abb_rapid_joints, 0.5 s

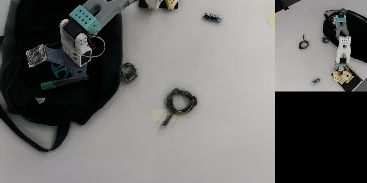R joints 39 45 -44 66 -114, 242 -207 48, 30 -25 -92, 88 44 17, 25. Camera 380 -23 534, -20 -5 -98, -6 100 -4
MoveAbsJ [39.4,44.7,-43.6,66.4,-113.5], vmax, fine, tool0;
g_MoveTo 25.4;

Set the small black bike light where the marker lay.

MoveAbsJ [31.7,27.4,-38.3,81.1,-122.6], vmax, fine, tool0;
g_MoveTo 25.6;
